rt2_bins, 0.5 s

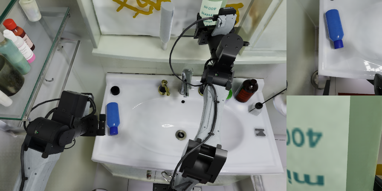R 493 -376 503, 98 -4 22, -5 -100 2, 75. L 258 87 319, 48 -10 -87, -20 -98 0, 98. Camera -33 -81 940, 50 -5 -86, -15 -99 -4

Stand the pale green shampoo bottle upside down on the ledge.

0 129 128 117 127 129 128 78 128 128 128 128 128 128 0
